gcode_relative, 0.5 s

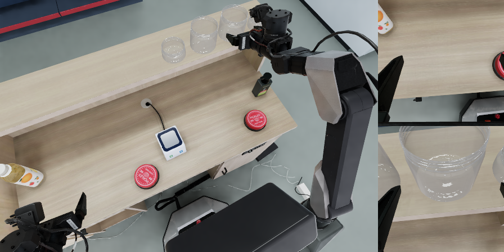R 587 -425 332, 93 -10 -36, -12 -99 -3, 105. L 345 314 260, 81 -11 -58, -13 -99 1, 106. Camera 152 27 846, 36 -20 -91, -48 -88 0

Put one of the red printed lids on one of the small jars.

T1 G91 G1 X-37.4 Y4.2 Z-49.3 A10.0 B10.6 C-11.4 S106.0
T2 G91 G1 X0.0 Y0.0 Z0.0 A0.0 B0.0 C0.0 S106.0
